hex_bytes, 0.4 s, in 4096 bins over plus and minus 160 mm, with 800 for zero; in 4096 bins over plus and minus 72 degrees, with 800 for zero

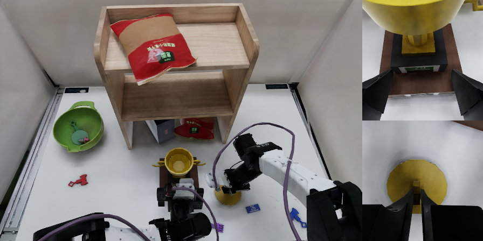R 182 799 249, -48 86 -17, -30 2 95, 10. L 9 761 248, 0 23 97, 100 1 0, 88. Camera 831, 1 83 56, 100 -2 0

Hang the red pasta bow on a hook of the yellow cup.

A5179953E79C7FF8A1FFF8CC70E6718507C579E000
